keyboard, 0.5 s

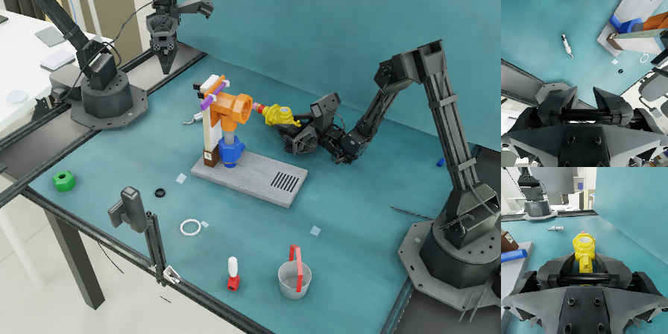R 91 765 983, -70 11 71, 72 1 70, 40. L -200 596 986, 2 98 -18, 15 -18 -97, 36. Camera 796, 0 69 73, 100 0 0

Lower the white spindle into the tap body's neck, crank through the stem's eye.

R> x40 L> d26 f33 w21 q4 j2
